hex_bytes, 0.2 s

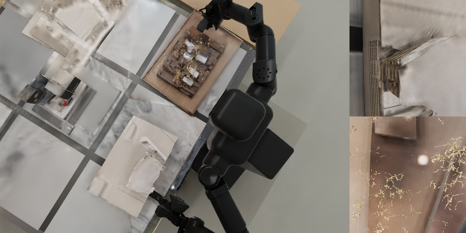R 232 1317 751, 0 100 -1, -81 0 58, 0. L -78 1265 -360, -56 76 32, 50 0 87, 0. Camera 1386, 1 99 10, 100 -1 0

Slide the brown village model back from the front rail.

7FB7FE7FD800800800FFF800800800800800800FFF
